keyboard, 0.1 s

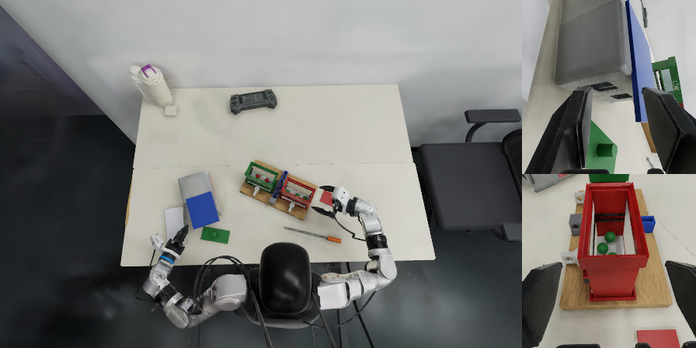R 202 981 265, -83 42 38, 43 3 90, 75. L -283 1026 164, 36 31 88, 47 -88 11, 33. Camera 1104, 0 94 34, 100 1 0

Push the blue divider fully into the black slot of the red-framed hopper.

R> r1 w1 L> d4 f1 s3 i1 q2 l4 x1
